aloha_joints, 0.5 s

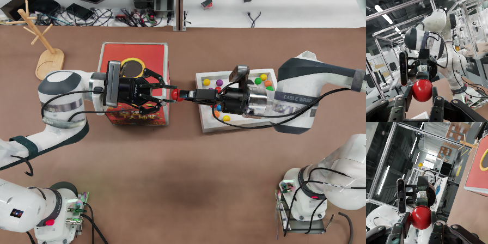R joints 47 -33 12 -152 146 141 -75, 236 -16 476, 20 98 0, 34 -6 -94, 34. L joints -24 -24 -20 -147 -114 112 147, 243 16 475, -17 -98 0, -93 16 -34, 33. Camera -73 23 1027, 38 -5 -92, -9 -100 2
[-0.423, -0.422, -0.345, -2.560, -1.994, 1.962, 2.563, 0.39, 0.821, -0.570, 0.212, -2.648, 2.542, 2.465, -1.307, 0.40]

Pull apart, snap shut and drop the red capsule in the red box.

[-0.430, -0.413, -0.369, -2.542, -2.013, 1.979, 2.561, 0.00, 0.826, -0.547, 0.218, -2.622, 2.538, 2.464, -1.298, 0.00]
